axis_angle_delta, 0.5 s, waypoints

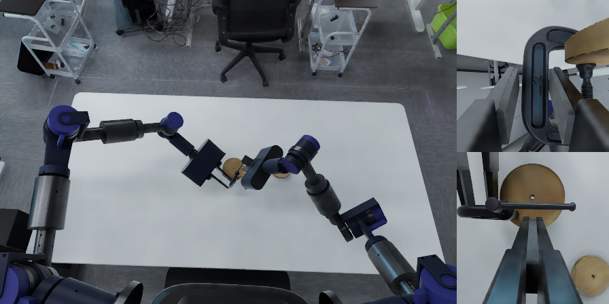R 461 -41 187, 31 36 -88, 86 -51 9, 0. L 430 22 116, -43 -76 -49, 83 -54 11, 23. Camera 17 15 1236, 44 1 -90, 5 -100 1

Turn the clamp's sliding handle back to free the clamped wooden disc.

right position: 1.5 2.9 0.5; rotation: -0.02 -0.44 0.90 0.5
left position: -0.3 0.0 -0.3; rotation: -0.44 0.76 -0.49 0.4; gripper: 0.0
